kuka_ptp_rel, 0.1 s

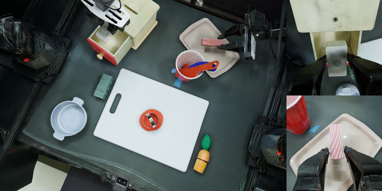R joints -65 17 28 69 57 -125, 274 -145 74, -21 77 -61, 97 26 0, 24. L joints 29 -11 28 1 71 -47, 139 224 150, 1 1 -100, -26 -97 -1, 35. Camera -100 15 697, 14 4 -99, 37 -93 1

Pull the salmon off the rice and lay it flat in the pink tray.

R: PTP_REL {A1 -0.33, A2 0.66, A3 -0.19, A4 0.27, A5 0.27, A6 -0.76}
R: GRIP(17.5)
L: GRIP(0.0)
